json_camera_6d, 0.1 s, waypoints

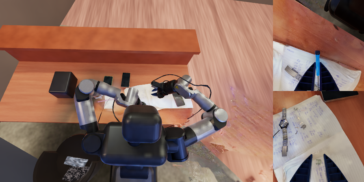R 132 14 1031, -57 19 80, 26 -88 39, 24. L 34 164 1025, 24 43 87, -84 54 -3, 8. Camera 1025, 1 -40 -91
{"right": {"position": [0.132, 0.014, 1.031], "rotation": [-0.783, -0.426, -0.452, 0.256, -0.885, 0.390], "gripper": 0.024}, "left": {"position": [0.034, 0.164, 1.025], "rotation": [0.483, 0.722, -0.495, -0.841, 0.539, -0.033], "gripper": 0.008}}

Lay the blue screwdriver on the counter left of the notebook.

{"right": {"position": [0.132, 0.014, 1.030], "rotation": [-0.782, -0.431, -0.451, 0.259, -0.882, 0.394], "gripper": 0.023}, "left": {"position": [0.035, 0.164, 1.025], "rotation": [0.488, 0.720, -0.494, -0.838, 0.544, -0.035], "gripper": 0.000}}
